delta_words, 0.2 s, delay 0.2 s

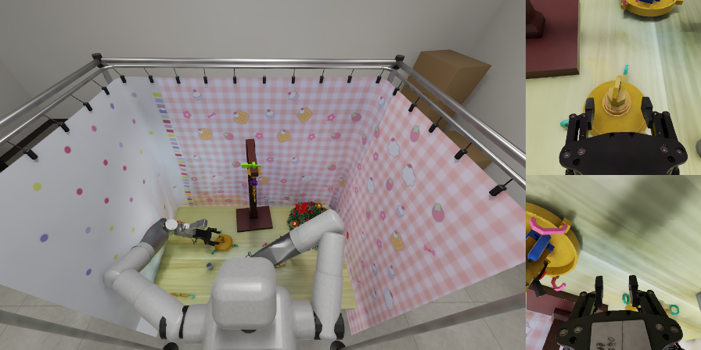R -28 1071 388, -5 95 31, -83 13 -55, 30. L -246 1088 550, 87 50 6, 6 1 -100, 55. Camera 1173, 1 72 69, 100 -1 0

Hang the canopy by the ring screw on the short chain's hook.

R right 0 tipaway 0 open 1 L left 8 down 10 tipnear 1 open 1
